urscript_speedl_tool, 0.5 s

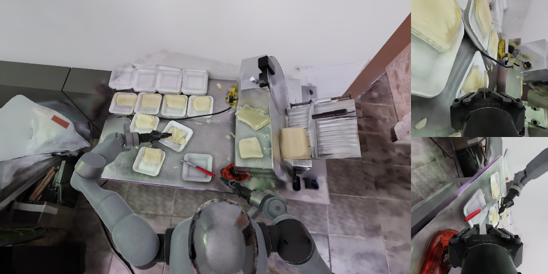R 74 1184 283, -68 50 54, -39 -87 31, 15. L -194 1263 552, 88 37 30, 35 -93 12, 3. Camera 1306, 0 92 39, 100 1 0

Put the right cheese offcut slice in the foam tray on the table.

speedl(in_tool([0.000, 0.000, 0.000, 0.00, 0.00, 0.00]), a=5) # right
rq_move(214) # right
speedl(in_tool([0.001, -0.002, -0.003, 0.00, -0.01, -0.01]), a=5) # left
rq_move(217) # left
